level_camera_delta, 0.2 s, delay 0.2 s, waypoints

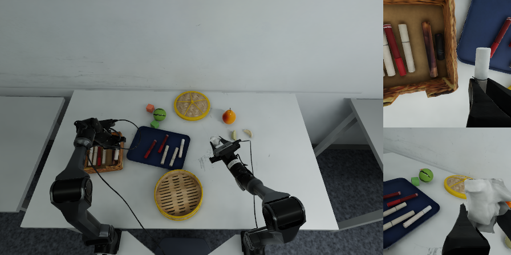R 125 864 481, -43 23 87, 87 -14 47, 43. L -327 896 468, 19 97 12, 98 -19 5, 14. Camera 1045, 1 84 54, 100 -2 0

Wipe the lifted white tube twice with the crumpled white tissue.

R504500498500500499495 L430520520502496506486
